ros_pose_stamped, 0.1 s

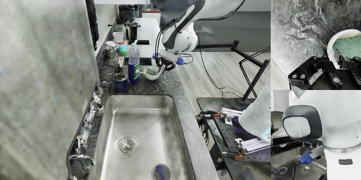R 432 -378 218, 27 -9 -96, 90 -32 29, 23. Camera 583 483 736, 2 -78 -62, -100 -3 0
pose: {position: {x: 0.4320, y: -0.3784, z: 0.2177}, orientation: {x: 0.808, y: 0.571, z: 0.088, w: 0.115}}
gripper: {position: 0.0234}

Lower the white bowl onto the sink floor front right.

pose: {position: {x: 0.4326, y: -0.3816, z: 0.2032}, orientation: {x: 0.808, y: 0.572, z: 0.082, w: 0.115}}
gripper: {position: 0.0238}
